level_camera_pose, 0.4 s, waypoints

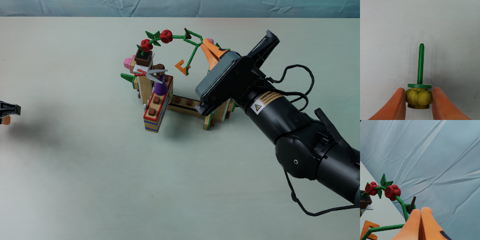R 60 395 353, -52 9 85, 64 -61 47, 3. L -421 658 359, 2 97 25, 100 -3 4, 26. Camera 706, 2 88 48, 100 -2 0
R515599338448509585564439547003 L395665340502597525600497504026

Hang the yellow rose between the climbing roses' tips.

R511613333439520577539424551015 L418660340519595523598482494021
